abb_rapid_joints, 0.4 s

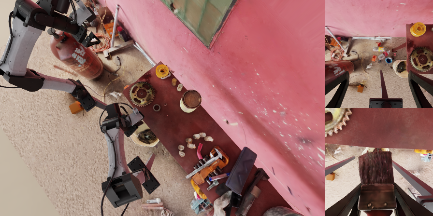R joints 69 92 65 -62 12 65, 134 -58 87, 20 -5 -98, 5 -100 6, 47. L joints 14 76 99 -84 6 11, 272 356 311, 48 1 -88, 2 -100 0, 98. Camera 225 -215 946, 12 14 -98, 77 -64 0
T_ROB_R: MoveAbsJ [68.8,92.2,65.5,-61.7,11.9,65.4], vmax, fine, tool0;
T_ROB_R: g_MoveTo 47.3;
T_ROB_L: MoveAbsJ [13.8,76.4,98.8,-84.2,5.9,11.1], vmax, fine, tool0;
T_ROB_L: g_MoveTo 98.2;

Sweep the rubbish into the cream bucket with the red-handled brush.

T_ROB_R: MoveAbsJ [68.4,91.4,65.3,-61.7,12.0,65.2], vmax, fine, tool0;
T_ROB_R: g_MoveTo 4.4;
